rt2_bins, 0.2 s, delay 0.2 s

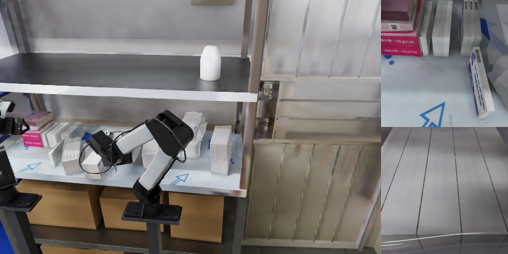R 203 -101 113, 84 15 -52, 22 -97 8, 68. L 189 325 230, 83 1 -55, 2 -100 2, 98. Camera -750 -506 783, 88 10 -47, 11 -99 0

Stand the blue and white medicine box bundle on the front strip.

0 124 129 108 135 126 122 184 128 128 128 128 128 128 0
